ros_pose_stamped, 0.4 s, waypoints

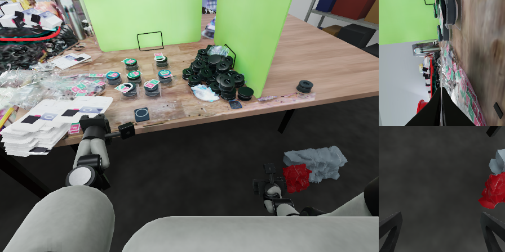R 490 -292 -314, 75 -11 -65, 0 -98 18, 90. L 515 352 75, 97 20 -13, -15 5 -99, 1. Base. Camera 63 59 491, 70 1 -72, 0 -100 0
right_pose: {position: {x: 0.4899, y: -0.2923, z: -0.3140}, orientation: {x: 0.907, y: 0.040, z: 0.411, w: 0.081}}
right_gripper: {position: 0.0895}
left_pose: {position: {x: 0.5145, y: 0.3521, z: 0.0748}, orientation: {x: -0.565, y: 0.498, z: -0.396, w: 0.526}}
left_gripper: {position: 0.0013}
base: {forward: 0.0000, left: 0.0000, turn_left: 0.000}

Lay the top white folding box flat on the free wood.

right_pose: {position: {x: 0.4900, y: -0.2923, z: -0.3138}, orientation: {x: 0.907, y: 0.040, z: 0.412, w: 0.081}}
right_gripper: {position: 0.0893}
left_pose: {position: {x: 0.5351, y: 0.1937, z: 0.0741}, orientation: {x: -0.598, y: 0.437, z: -0.390, w: 0.547}}
left_gripper: {position: 0.0000}
